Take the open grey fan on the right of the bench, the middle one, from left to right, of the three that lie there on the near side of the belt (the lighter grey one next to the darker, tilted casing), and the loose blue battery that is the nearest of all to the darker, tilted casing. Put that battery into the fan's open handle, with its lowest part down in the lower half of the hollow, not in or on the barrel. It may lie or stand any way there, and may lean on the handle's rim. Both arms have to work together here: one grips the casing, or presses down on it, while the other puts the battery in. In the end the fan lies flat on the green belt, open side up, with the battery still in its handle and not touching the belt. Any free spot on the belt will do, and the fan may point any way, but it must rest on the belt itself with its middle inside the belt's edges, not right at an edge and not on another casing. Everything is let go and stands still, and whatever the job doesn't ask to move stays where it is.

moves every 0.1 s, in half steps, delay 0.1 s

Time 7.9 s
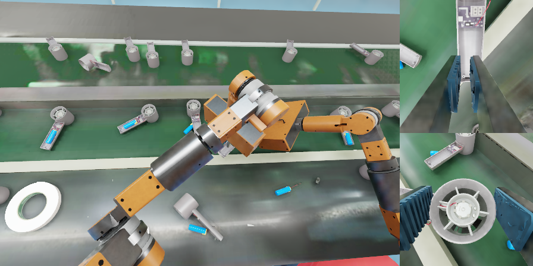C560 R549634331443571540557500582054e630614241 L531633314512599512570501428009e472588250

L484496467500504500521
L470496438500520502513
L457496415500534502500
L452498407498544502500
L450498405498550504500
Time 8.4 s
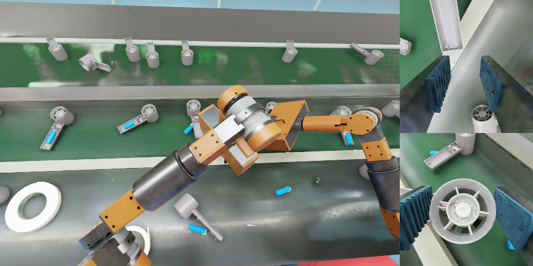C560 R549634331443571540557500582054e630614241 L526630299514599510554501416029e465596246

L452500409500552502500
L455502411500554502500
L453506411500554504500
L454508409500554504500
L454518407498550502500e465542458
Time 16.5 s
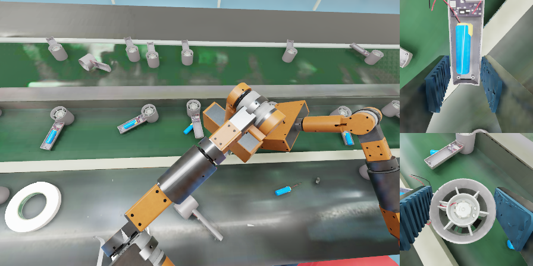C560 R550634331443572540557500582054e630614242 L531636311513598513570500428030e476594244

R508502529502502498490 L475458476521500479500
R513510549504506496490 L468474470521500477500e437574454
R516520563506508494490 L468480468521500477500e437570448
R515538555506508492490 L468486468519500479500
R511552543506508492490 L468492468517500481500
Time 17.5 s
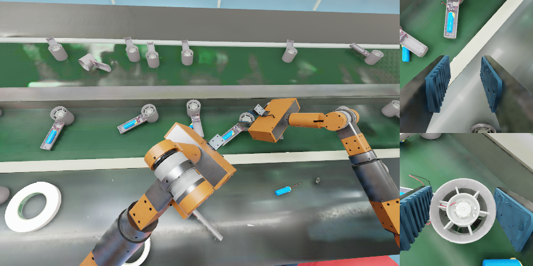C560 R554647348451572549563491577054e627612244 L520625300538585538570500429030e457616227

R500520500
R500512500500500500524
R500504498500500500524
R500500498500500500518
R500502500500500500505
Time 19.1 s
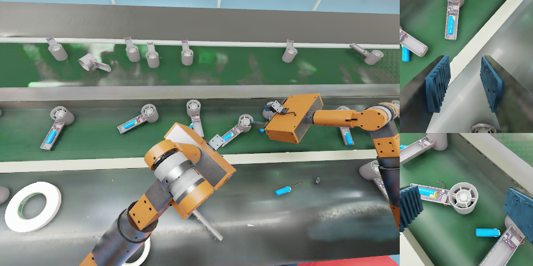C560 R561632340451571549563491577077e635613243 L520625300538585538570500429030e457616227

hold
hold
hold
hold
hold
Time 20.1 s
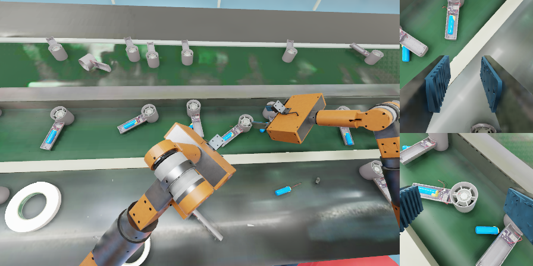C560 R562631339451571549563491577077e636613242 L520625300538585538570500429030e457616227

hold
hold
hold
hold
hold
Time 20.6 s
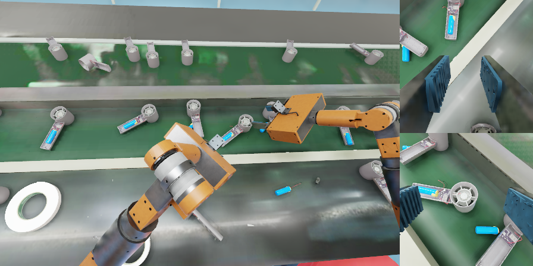C560 R562631339451571549563491577077e636613242 L520625300538585538570500429030e457616227

done
